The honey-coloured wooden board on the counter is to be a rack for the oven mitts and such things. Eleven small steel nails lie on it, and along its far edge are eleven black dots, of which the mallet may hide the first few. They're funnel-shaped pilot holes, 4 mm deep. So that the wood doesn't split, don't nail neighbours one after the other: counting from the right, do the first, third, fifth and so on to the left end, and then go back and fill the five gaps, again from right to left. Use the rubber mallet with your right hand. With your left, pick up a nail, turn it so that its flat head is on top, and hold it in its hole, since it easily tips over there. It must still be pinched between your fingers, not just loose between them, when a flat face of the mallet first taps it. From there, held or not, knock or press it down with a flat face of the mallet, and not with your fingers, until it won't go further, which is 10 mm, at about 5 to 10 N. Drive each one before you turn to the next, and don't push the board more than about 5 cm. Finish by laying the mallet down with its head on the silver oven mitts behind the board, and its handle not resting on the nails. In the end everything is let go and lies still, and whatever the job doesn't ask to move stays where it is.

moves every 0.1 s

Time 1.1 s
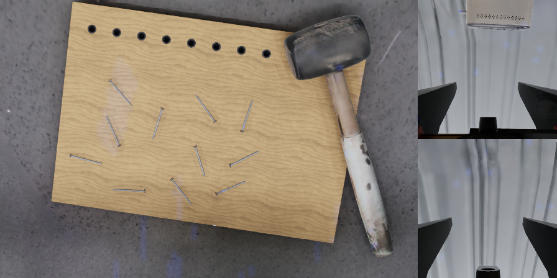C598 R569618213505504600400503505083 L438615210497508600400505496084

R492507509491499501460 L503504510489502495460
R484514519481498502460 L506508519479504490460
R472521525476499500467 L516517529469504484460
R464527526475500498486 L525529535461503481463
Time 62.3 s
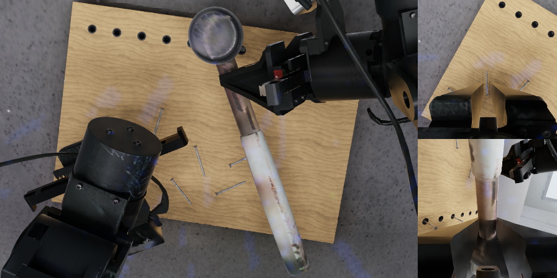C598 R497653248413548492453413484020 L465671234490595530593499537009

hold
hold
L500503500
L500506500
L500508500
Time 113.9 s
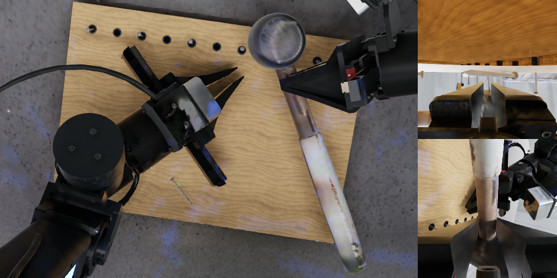C598 R511657246410541484461409485020 L499672248576540552443502582009

R505515496499499493490 L486486491503502499500
R505515496499499493490 L494490495502502499500
R505515496498499493490 L499492499502502499500
R506515496498499492490 L502494500502502499500
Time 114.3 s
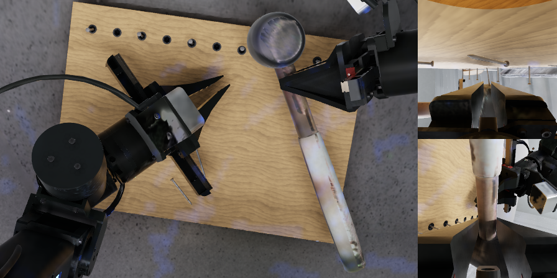C598 R511657247410540485462409485020 L496670247576540551443502582009

R506514496498499492490 L502494500
R506513496499499492490 L501494500
R505511496499500494490 L501495500
R504509497499500495490 L501496500
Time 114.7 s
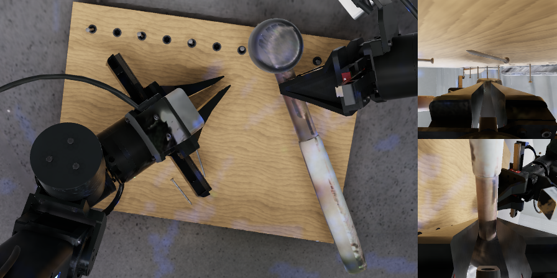C598 R511659245411543483459410485020 L496669247577539551444501583009

R502504500499500497490 L501497500
R502504500499500497490 L500498500
R503504500
R503504500
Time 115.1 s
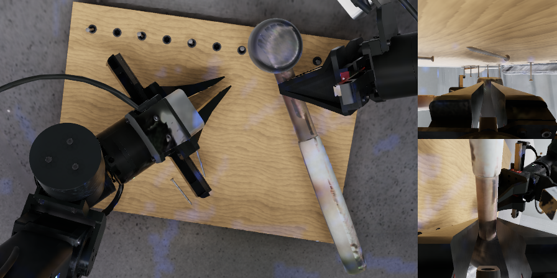C598 R511659245412544483458411485020 L496669247577539551445501583009

R502504500
R502493500 L498497498490496500500
R502482500 L495494494478493501500
R502477500 L493495488464487503500
R498473501 L491501481454483506500
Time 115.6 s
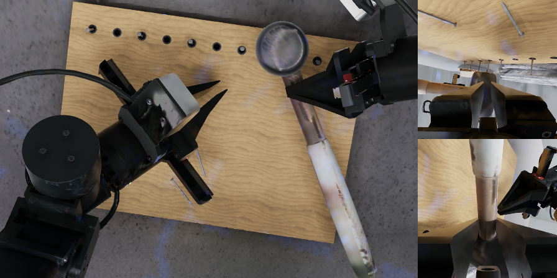C598 R514659244416552481450414486020 L495664244572553545437523574009

R506474500501501506490 L490507476450480509500
R514476500502500509490 L489510472449479512500
R509476502503501511490 L489511470451477515500
R496476505504501512490 L489510469453476518500
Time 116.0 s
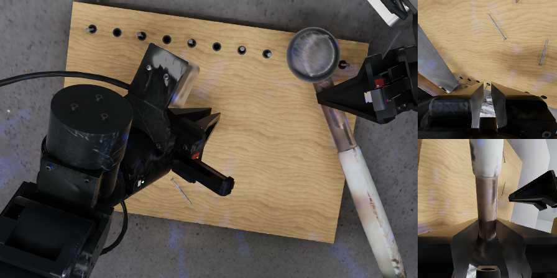C598 R521658243418554480447416488020 L493664236554581521418546533009

R489477506504501512490 L488511468455475522500
R488477506504501512490 L487513468457475526500
R488477507504501512490 L487516468460476529500
R488477507504501512490 L487516470464478531500
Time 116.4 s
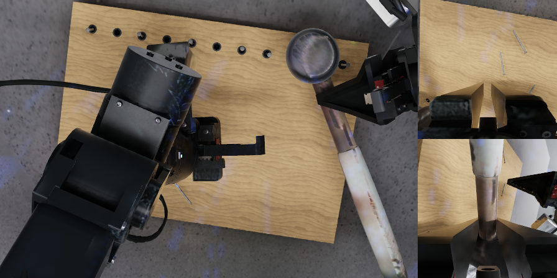C598 R521658243418554480447416487020 L492667228527595487404526488009

R489477506503501512490 L488515477473483526500
R489479505502502512490 L488514482480487522500
R491483504501502510490 L490509490489493514500
R493488504500502507490 L493505493494497508500
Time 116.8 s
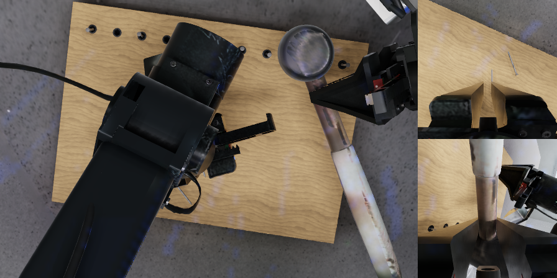C598 R518654244415549481453413485020 L491670223512594469404503472009

R496493503500501505490 L495502495497499504500
R497495502500501503490 L495502496498500503500
R498498500 L495502496498500503500
L495502496499500503500
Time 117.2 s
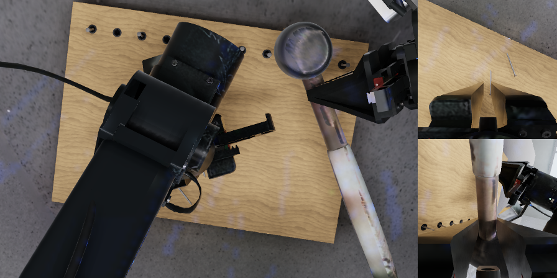C598 R518653244413547482455412486020 L490671223511594468404501471009

L496502497499500503500
L498501499
hold
hold
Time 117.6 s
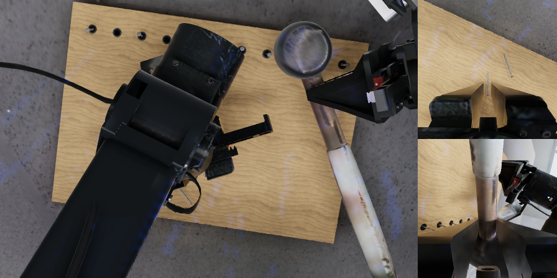C598 R517653244413546482456412486020 L490671222509594468404499471009

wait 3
L500503500
L500506500
L500505500
L500505501
L500505501
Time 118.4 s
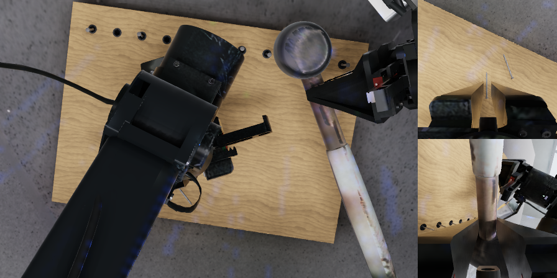C598 R517653244413546482456412486020 L489673222509594467404499471009

L501506501
L501506502
L501504502501500499491
L500502502501500499491
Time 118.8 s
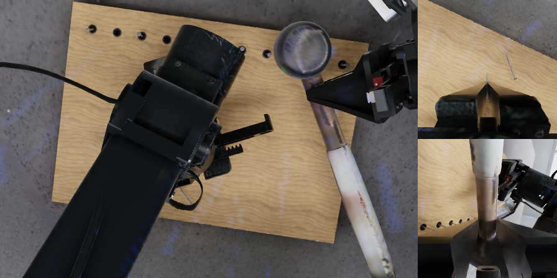C598 R517653244413546482456412486020 L490674222510594467404500471001

L498502501
L498502501
L498502501
L498502501
L498502501
L498502501
L498502501
L498502501
L498502501
L498502501
L498502501
L498497501
L498493501
L498489504507504493500
L500486508514508484500
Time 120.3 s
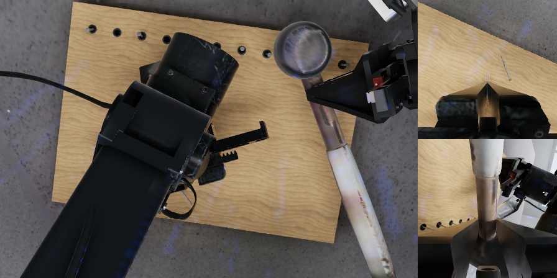C598 R517653244413546482456412486020 L488673221512595471403504474001

L506485522526515474500
L509486531533520469500
L510486539539523470500
L512486542543524472500
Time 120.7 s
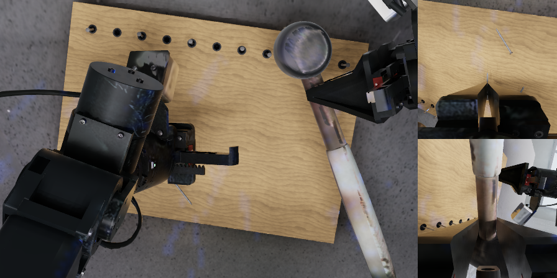C598 R517653244413546482456412486020 L488670230539592502408539504001

L512486543546525476500
L512485543548525479500
L512485542550524484500
L512486540552523487500
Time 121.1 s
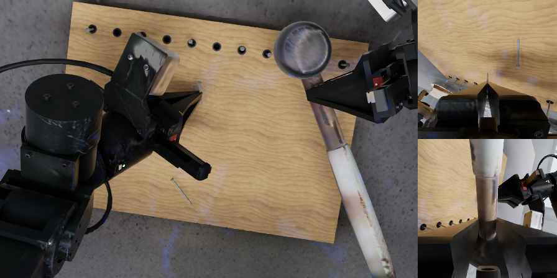C598 R517653244413546482456412486020 L489670244562571533425542551001

R492498502 L511488536551521491500
R484496503499499501490 L510488532550520493500
R481498504 L510489523541515495500
R481502504 L509491515533512497500
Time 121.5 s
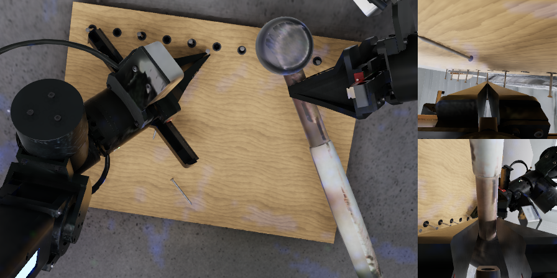C598 R512651245413546481457411485020 L492671254574545550440511579001

R490505502 L508490508520507498500
R497504502 L505490504510504499500
R501503502 L503492501504503499500
R501503501 L503494500503503499500
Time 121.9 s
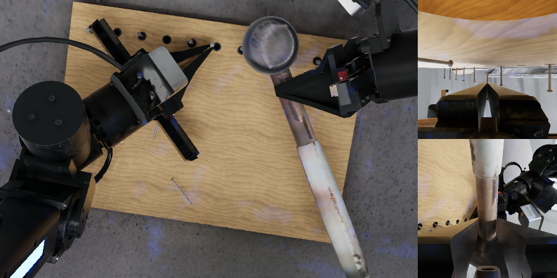C598 R510652245413546481456411486020 L492670256576539552442502582001

R501503501 L503494499502503499500
R501503501 L503494499502502498500
R501503501 L502495500
R500501501 L501496501
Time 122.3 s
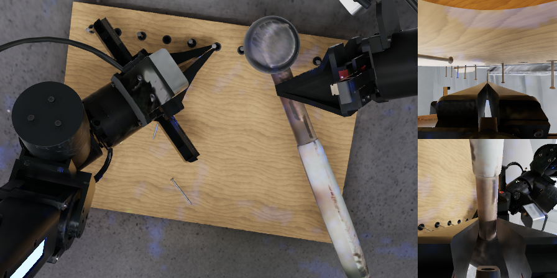C598 R510652245413546481456411486020 L493669256577538552444501583001

L501498500
hold
hold
hold
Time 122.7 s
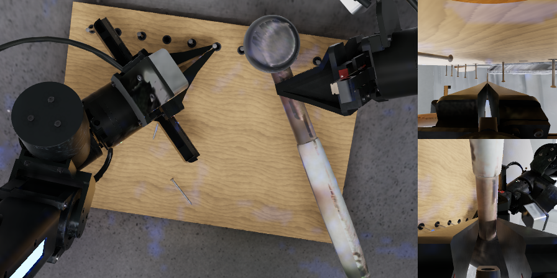C598 R510652246413546481456411486020 L493669256577537552444502583001

R495500500 L500502500
R490500501 L500505500
R483500503 L500508500
R479500502 L500510499
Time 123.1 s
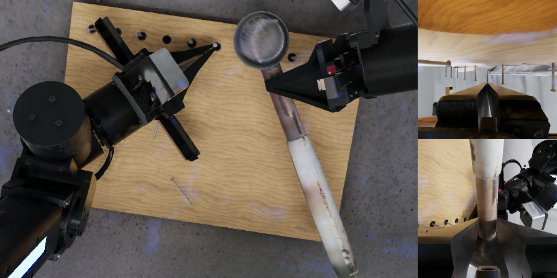C598 R506652246413546482456411486020 L493670256577537552444501583001

R485500502 L500507499
R488502503 L500506499
R490503504 L500505500
R489503503 L500506499
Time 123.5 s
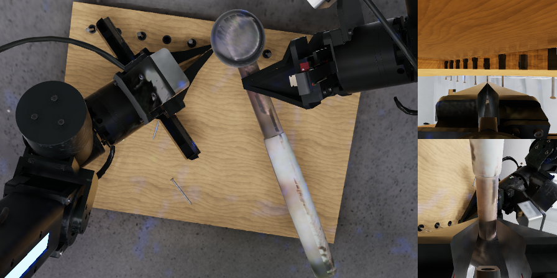C598 R502653247413546481456411487020 L493671256577537552444501583001

R491502502 L500505499
R492503502 L500505499
R494505502 L500505499
R494506502 L500505499
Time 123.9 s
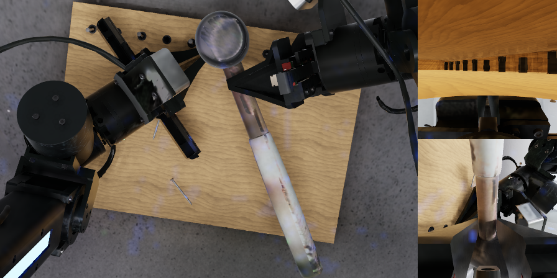C598 R498655247413545480456411488020 L493672256577537552444501583001

R497504502 L500505499
R498504501 L500504499
R499505501 L500503499
R500504501 L500503499
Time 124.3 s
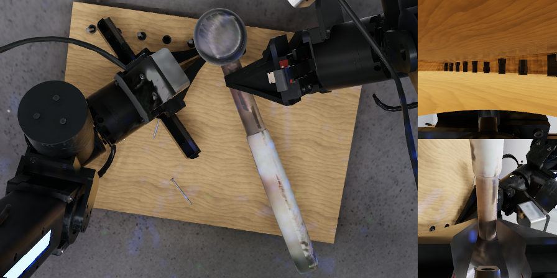C598 R498656247413545481456411488020 L493673256577537552444501583001

R500503500 L500503499
hold
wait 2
R501505499
R502509499
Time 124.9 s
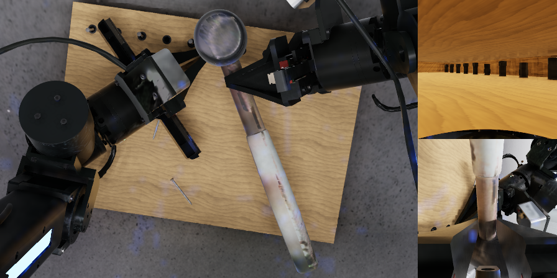C598 R498656247413545481457411487020 L493673256577537552444502583001

R502509499
R502510498
R503510499501500497490
R503511499501500496490
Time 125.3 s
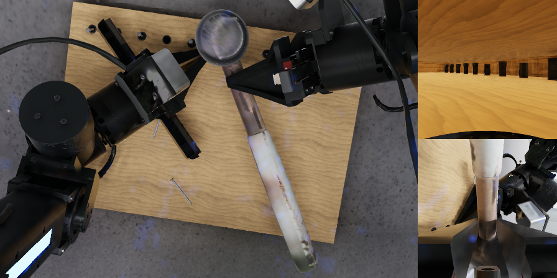C598 R498657247411542481459410487020 L493673256577537552444502583001

R503511499501500496490
R503512500501500496490
R503512500501500495490 L499499500500500500514
R503513500501500495490 L499499500500500500509
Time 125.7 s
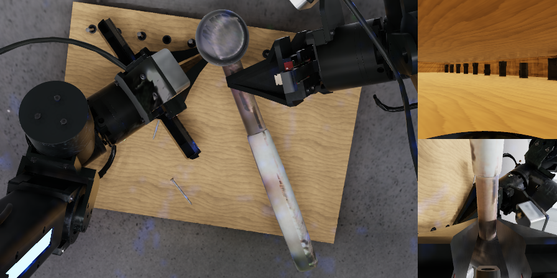C598 R498657247411542482461409486020 L493673256577537552444502583007

R503514500500500495490 L498499498500501500505
R504514499500500494490 L496499497
R504515499499500494490 L490497495
R504516499499500494490 L486494493
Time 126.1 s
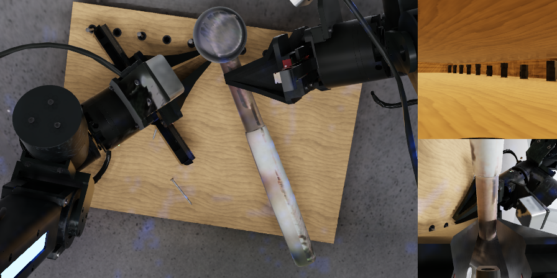C598 R498657248410540482462409485020 L491673254578538551444503583009

R504516498499501493490 L482490491
R505516498499501493490 L480489490
R506516498499501492490 L482490490
R506516498499501491490 L483492490
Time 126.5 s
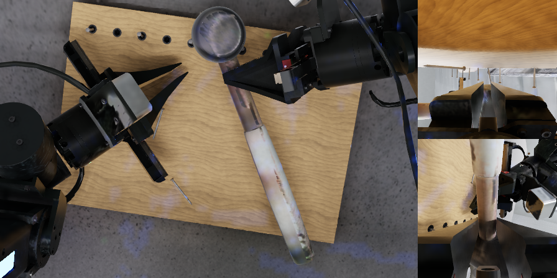C598 R497657248410539482463408484020 L484670250577537551444503583009

R505516498499501491490 L490495494
R506516498499501491490 L497497498
R506515498499501492490 L500498500
R506513499499501492490 L500498500
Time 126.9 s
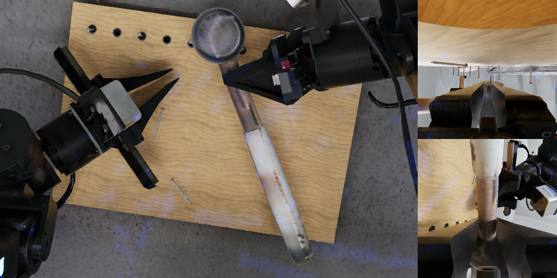C598 R497658248410540482463409484020 L482670249578537551444502583009

R505512499499500493490 L500498500
R505512499499500493490
R504511498499500494490
R504509498499501496490
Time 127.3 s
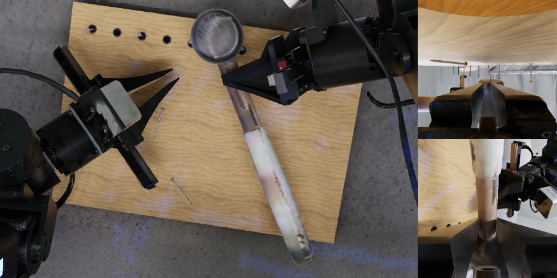C598 R497658248411543482460410483020 L482669249578537551444502583009

R504509499499501496490
R504509499498501496490
R504509499498500496490
R504509499498500496490
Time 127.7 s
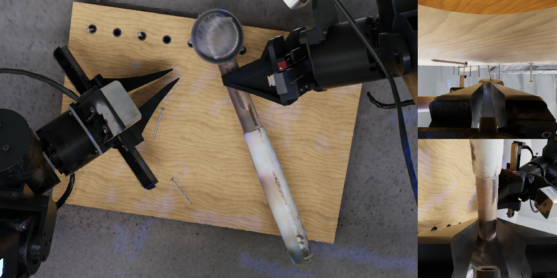C598 R497658248411543482460410484020 L482669249578537551445502583009

R504509499499500497490
R504509499499501497490
R503508499499501497490
R503508499499501496490
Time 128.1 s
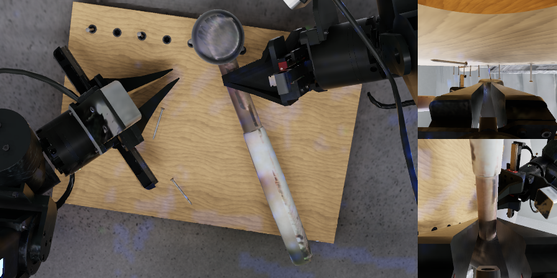C598 R497658247411542482460410484020 L482669249578537551445502583009

R503508499499501496490
R503509499499500496490
R503508500499500496490
R503508499499500496490
